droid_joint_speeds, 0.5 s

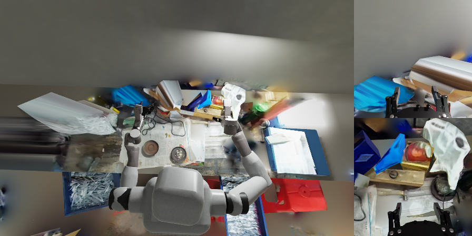R joints 27 46 -29 -103 102 56 -62, 507 -281 211, 53 1 -85, -3 -100 -3, 70. L joints -1 10 3 -102 -8 27 -6, 578 221 248, 95 -17 -25, -18 -98 0, 70. Camera 36 7 1375, 37 1 -93, 3 -100 1

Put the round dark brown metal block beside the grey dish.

[0.29, -0.32, -0.18, 0.53, -0.05, -0.03, -0.01, 0.00, 0.00, 0.00, 0.00, 0.00, 0.00, 0.00, 0.00, 0.00]
